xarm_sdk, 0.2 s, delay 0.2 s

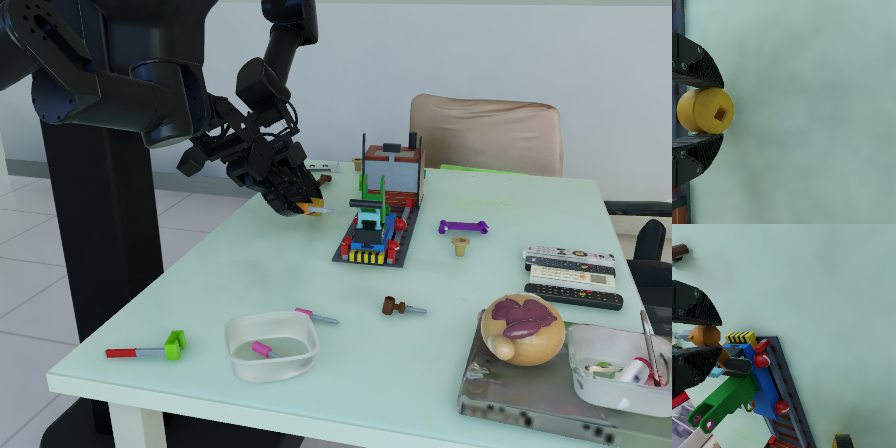R 265 -72 152, 47 46 -75, -5 87 50, 20. L 196 235 37, 47 0 -88, 1 100 0, 44. Camera 648 -1114 556, -26 89 -37, 96 28 0
right.set_servo_cartesian([265.1, -71.6, 151.6, 146.6, 25.6, 167.5])
right.set_gripper_position(158)
left.set_servo_cartesian([196.4, 234.9, 36.5, -179.9, 28.2, 179.7])
left.set_gripper_position(352)

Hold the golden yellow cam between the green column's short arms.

right.set_servo_cartesian([265.0, -70.1, 153.2, 146.2, 25.7, 167.4])
right.set_gripper_position(0)
left.set_servo_cartesian([197.2, 235.3, 30.7, -179.9, 28.2, 179.7])
left.set_gripper_position(0)
